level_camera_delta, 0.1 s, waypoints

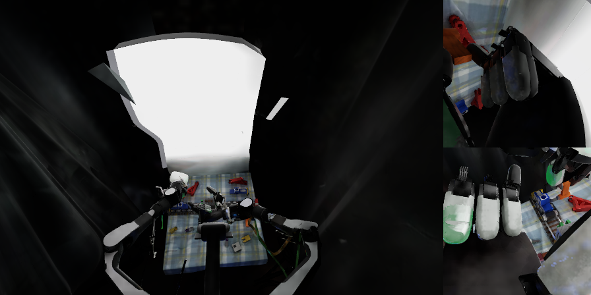R -134 943 494, -56 6 83, 77 -35 54, 91, tips 48 137 67, 57 19 76, 27 85 -6, 44 78 -15, 57 75 -29. L -254 1102 609, 35 94 0, -2 1 100, 19, tips 38 -94 71, 42 -53 76, 19 -77 4, 34 -75 -9, 48 -74 -22. Camera 1183, -2 77 64, 100 3 0

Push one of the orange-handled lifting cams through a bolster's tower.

R500500500500500500504t500499500i500501500 L501495505502501500482t500500500i500500500
